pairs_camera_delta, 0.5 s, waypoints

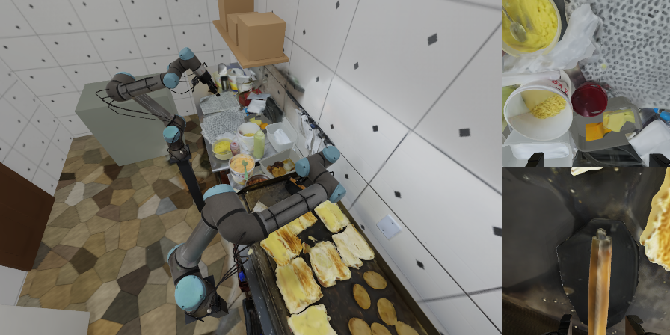R 277 72 1105, -22 43 88, -71 55 -45, 48. L -231 -516 1348, 47 42 78, -31 -75 59, 88. Camera 1232, 0 -63 -78

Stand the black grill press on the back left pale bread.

R: position x=+0 y=+22 z=+26 rotation rx=+0.0 ry=+0.3 rz=+0.3 grip=-1
